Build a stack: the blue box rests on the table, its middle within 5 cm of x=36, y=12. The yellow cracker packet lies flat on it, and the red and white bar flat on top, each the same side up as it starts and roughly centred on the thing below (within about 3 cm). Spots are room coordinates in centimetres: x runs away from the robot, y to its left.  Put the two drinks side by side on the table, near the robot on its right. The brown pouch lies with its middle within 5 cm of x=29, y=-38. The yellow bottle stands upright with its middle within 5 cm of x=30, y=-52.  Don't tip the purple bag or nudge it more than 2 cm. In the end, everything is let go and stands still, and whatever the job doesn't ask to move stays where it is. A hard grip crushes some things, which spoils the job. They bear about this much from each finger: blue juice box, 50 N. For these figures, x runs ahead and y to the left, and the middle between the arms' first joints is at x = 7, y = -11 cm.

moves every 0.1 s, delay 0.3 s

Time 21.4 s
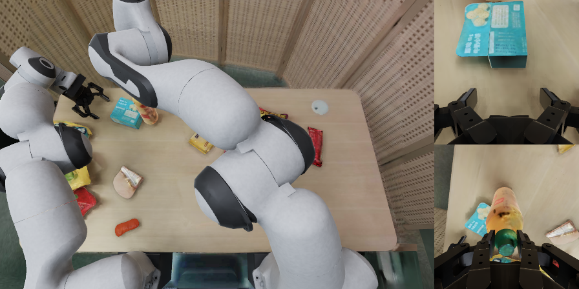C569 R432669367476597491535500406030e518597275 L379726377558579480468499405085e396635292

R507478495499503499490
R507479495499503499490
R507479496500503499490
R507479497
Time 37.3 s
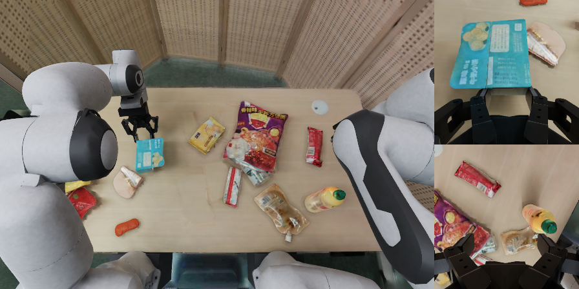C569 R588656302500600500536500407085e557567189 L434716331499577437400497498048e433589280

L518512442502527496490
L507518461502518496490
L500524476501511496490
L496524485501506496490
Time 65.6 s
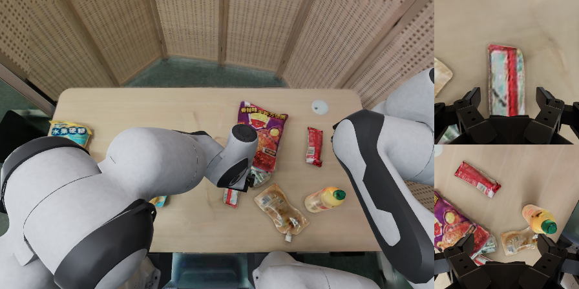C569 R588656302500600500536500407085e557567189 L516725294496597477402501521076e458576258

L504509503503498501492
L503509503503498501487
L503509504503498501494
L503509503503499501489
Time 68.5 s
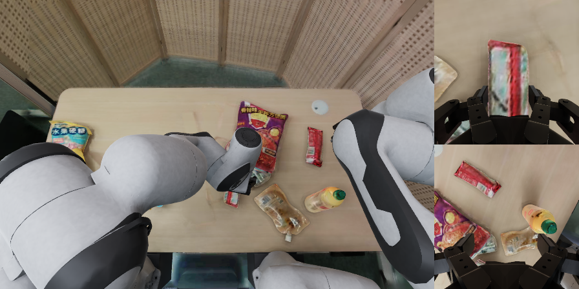C569 R588656302500600500536500407085e557567189 L517720292495598481402499520053e457573253

L497492497
L498496500
hold
L501503501
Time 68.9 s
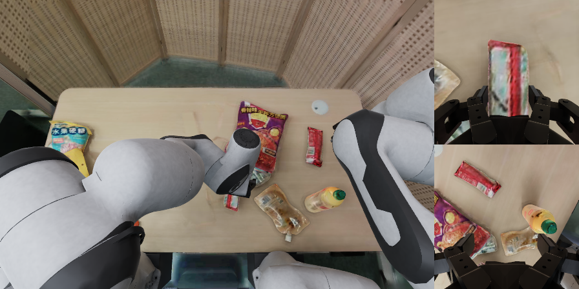C569 R588656302500600500536500407085e557567189 L516717289496598480402499517053e455572251

L502504501
L503503501
L503503501
L503503501
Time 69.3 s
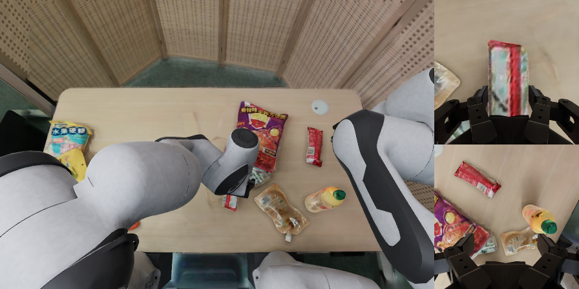C569 R588656302500600500536500407085e557567189 L515716289496598480402500519053e454571249

L503503501
L503503501
L503503501
L503502502
L503501502
L503500502
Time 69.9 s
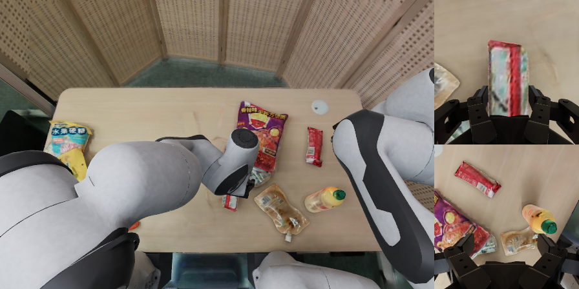C569 R588656302500600500536500407085e557567189 L515717289496598479402500519053e455571250

L502500502
hold
hold
hold
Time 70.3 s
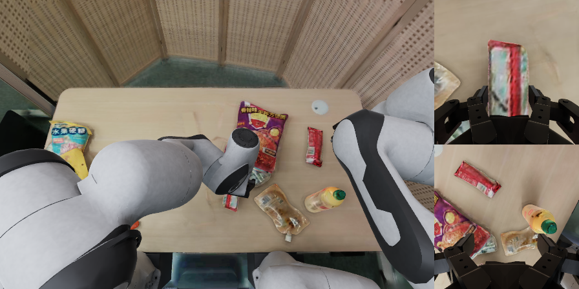C569 R588656302500600500536500407085e557567189 L516717289496598479402500519053e455572250

hold
L486493501500501500490
L473487503500502500490
L450477505501503500490
L428468506501504501490
L411464504501504501490
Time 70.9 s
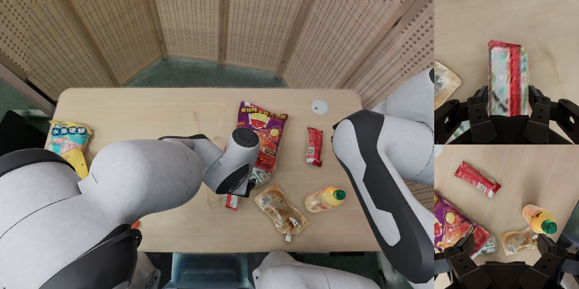C569 R588656302500600500536500407085e557567189 L516717290497598479402501520053e453571249

L402463501502505502490
L400470496502505501490
L401478492502505501490
L402485489502505501490
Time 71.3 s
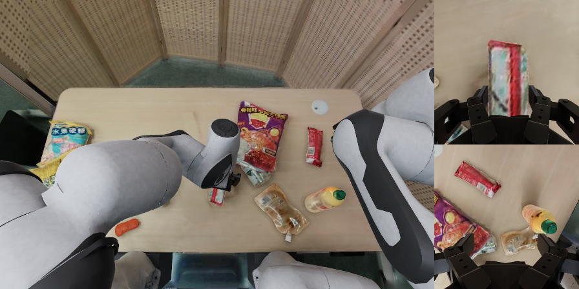C569 R588656302500600500536500407085e557567189 L493710294496598478403501525053e446566241

L403490488501505501490
L404493489501506502490
L404494491502506503490
L417497492502506503490
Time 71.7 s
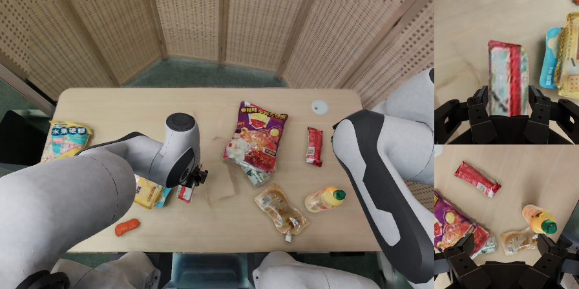C569 R588656302500600500536500407085e557567189 L470707294496598479404503529053e438563231

L430500492502505503490
L455508492502504502490
L474516493502503502490
L488518494502503503490
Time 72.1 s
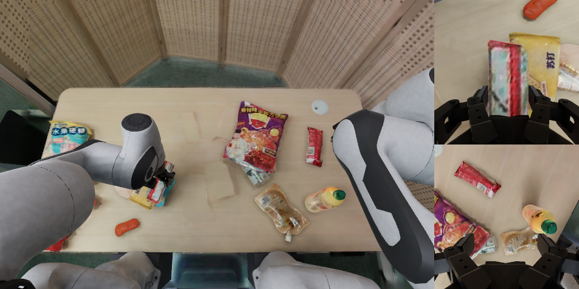C569 R588656302500600500536500407085e557567189 L444707293495598478406503533053e433562226

L493519494502503503490
L494515496501502503490
L494510496501502503490
L494506496501501503490
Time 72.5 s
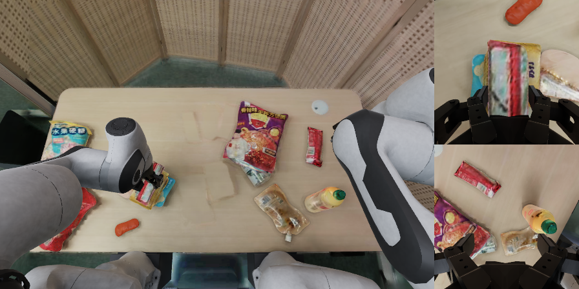C569 R588656302500600500536500407085e557567189 L440711293495598480406502535053e432562227

L494503497501501503490
L494502498501501503490
L494502498501501503490
L495502497
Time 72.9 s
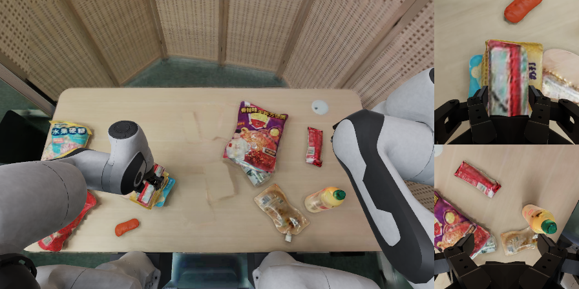C569 R588656302500600500536500407085e557567189 L440712292495598480406502535053e432562230

L496501497
L498501497
hold
hold
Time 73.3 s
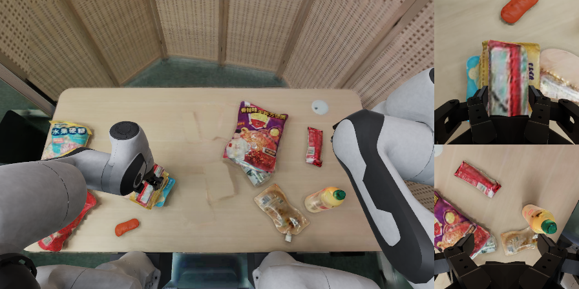C569 R588656302500600500536500407085e557567189 L439713292493598480407500536053e432562230

hold
hold
L500499501500500500525
L500499501500500500525
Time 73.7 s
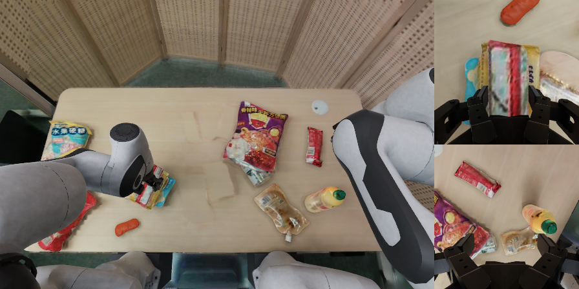C569 R588656302500600500536500407085e557567189 L439713292492598480407500536053e432562230

L500499501500500500525
L500499501500500500518
L500499501500500500505
hold
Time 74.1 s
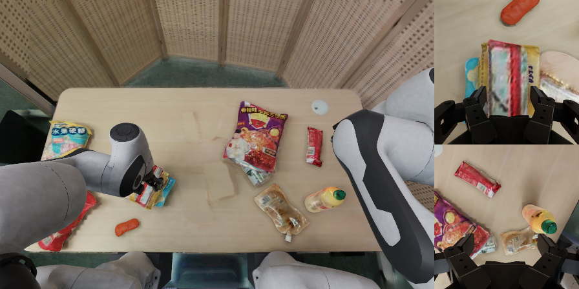C569 R588656302500600500536500407085e557567189 L439713292492598480407500536073e432562230

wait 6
L500483502500500500505
L500468503500500500505
L489452510502492500507
L479441516504484500500
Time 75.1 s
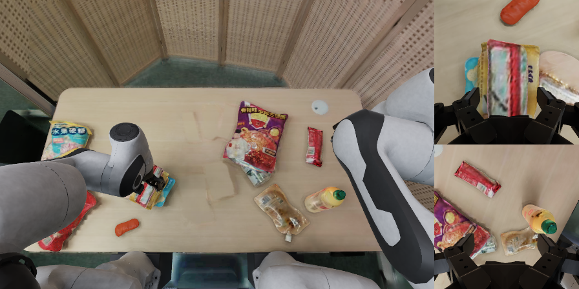C569 R588656302500600500536500407085e557567189 L439712292492598480406500535080e432562227

L462440524507471499500
L450443529509462499500
L443448532510457498500
L441453534510455498500
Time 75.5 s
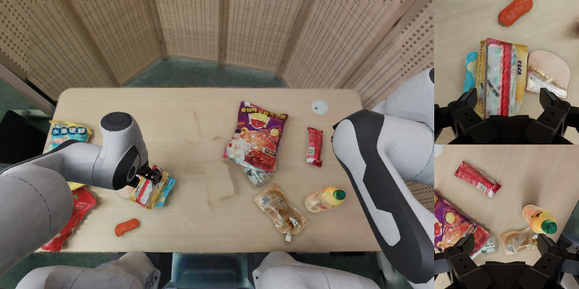C569 R588656302500600500536500407085e557567189 L434699298493598483403497524085e431561219

L445457533509456498500
L450460533508458498500
L464469526505467497500
L476477519503475497500
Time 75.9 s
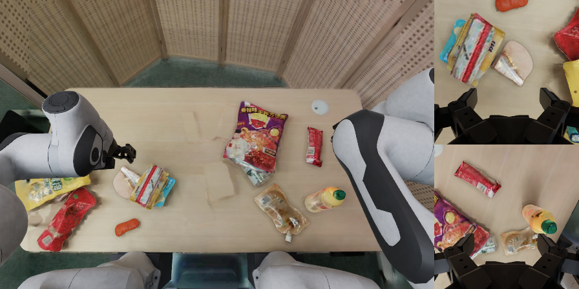C569 R588656302500600500536500407085e557567189 L412682310497600496404496474085e431562210

L491489511501485496500
L501498505499492496500
L506503501498496496500
L507505500498498495500
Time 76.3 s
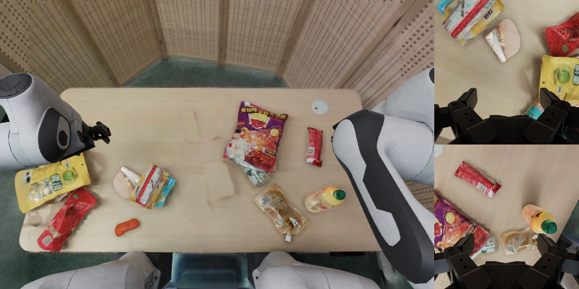C569 R588656302500600500536500407085e557567189 L402674316496600502413497451085e431562209

L507505500498498495500
L507505500498499495500
L507505501498499496500
L505504502499500497500
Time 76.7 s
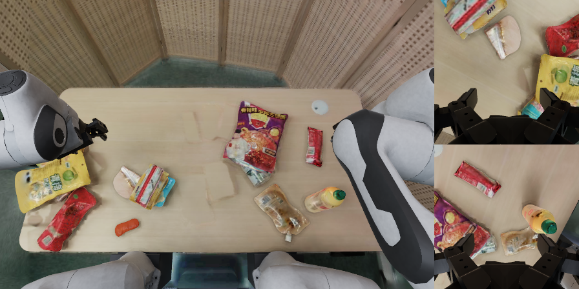C569 R588656302500600500536500407085e557567189 L402674315497600502414498449085e431562209

L504502503
L502500503
L501499502
hold
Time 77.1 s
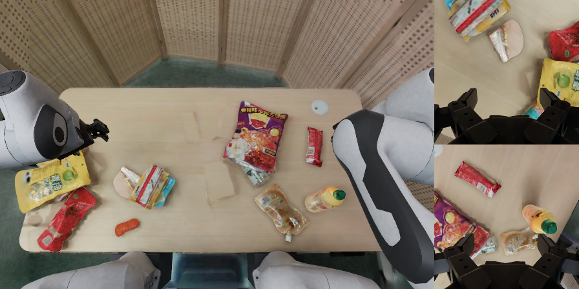C569 R588656302500600500536500407085e557567189 L404675315499600500415500447085e430562210

hold
hold
hold
hold
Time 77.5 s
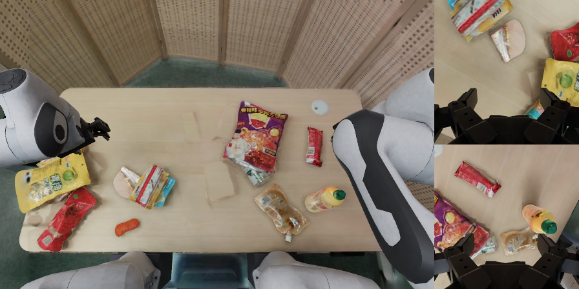C569 R588656302500600500536500407085e557567189 L404675316500600500415500448085e430562211

hold
hold
hold
hold
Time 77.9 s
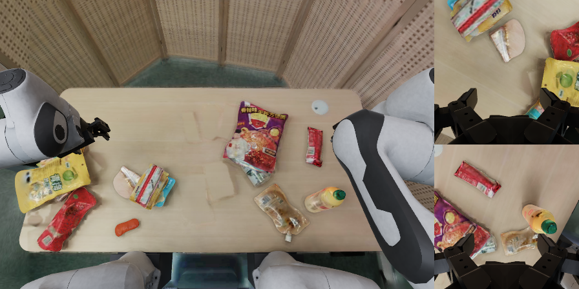C569 R588656302500600500536500407085e557567189 L404675316500600500414500448085e430562211

hold
hold
hold
hold
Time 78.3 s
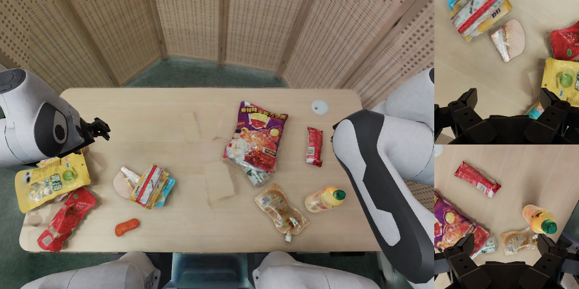C569 R588656302500600500536500407085e557567189 L404675316500600500414500449085e430562211

hold
hold
hold
hold
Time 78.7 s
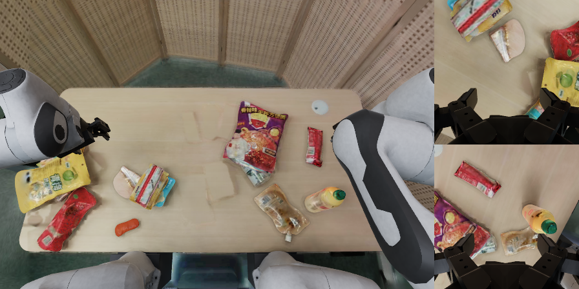C569 R588656302500600500536500407085e557567189 L404675316500600500414500449085e430562211

hold
hold
hold
hold
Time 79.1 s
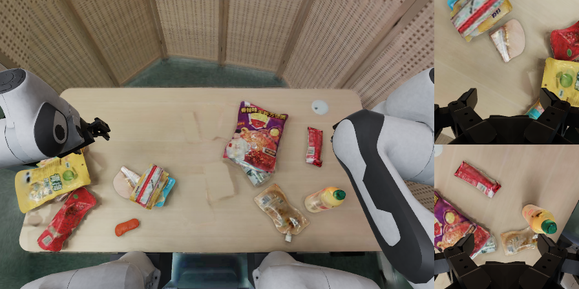C569 R588656302500600500536500407085e557567189 L404675316500600500414500449085e430562211

done
